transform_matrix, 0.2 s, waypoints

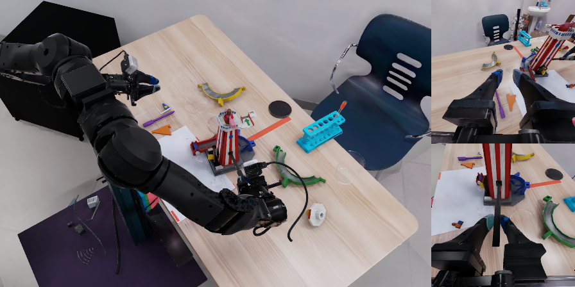R 303 -144 83, 20 83 -53, 97 -24 -1, 11. L 236 215 202, 90 -34 -27, -35 -94 0, 20. Camera -98 -572 1094, 33 47 -82, 83 -56 1
right matrix: 0.131 0.971 0.198 0.303 0.510 -0.237 0.827 -0.144 0.850 -0.007 -0.526 0.083; gripper: 0.011
left matrix: 0.250 -0.349 0.903 0.236 -0.093 -0.937 -0.336 0.215 0.964 0.000 -0.267 0.202; gripper: 0.020

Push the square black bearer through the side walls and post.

right matrix: 0.137 0.970 0.202 0.301 0.509 -0.244 0.825 -0.145 0.850 -0.011 -0.527 0.084; gripper: 0.000
left matrix: 0.251 -0.350 0.902 0.236 -0.094 -0.937 -0.338 0.215 0.963 0.000 -0.268 0.202
